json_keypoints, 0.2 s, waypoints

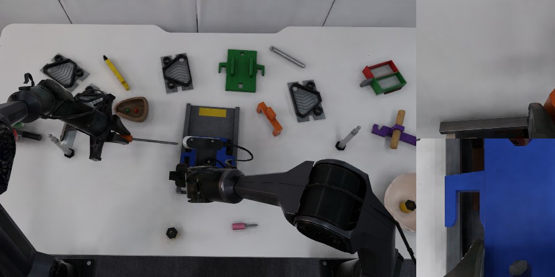R 238 1 43, 35 -4 -94, -9 -100 1, 88. L 331 212 72, -3 -49 -87, 99 -12 3, 16. Camera -1 1 858, 38 0 -92, -1 -100 0
{"right": {"points": [196.8, 5.6, 156.0, 243.0, 55.0, 43.1, 233.5, -52.5, 43.8]}, "left": {"points": [334.8, 270.7, 176.0, 348.8, 209.6, 72.1, 313.5, 213.8, 71.0]}}

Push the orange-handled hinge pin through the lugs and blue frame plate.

{"right": {"points": [196.8, 5.6, 156.0, 241.2, 34.4, 43.3, 235.3, -31.9, 43.7]}, "left": {"points": [347.4, 267.1, 165.6, 353.2, 205.2, 62.4, 333.3, 207.1, 62.1]}}
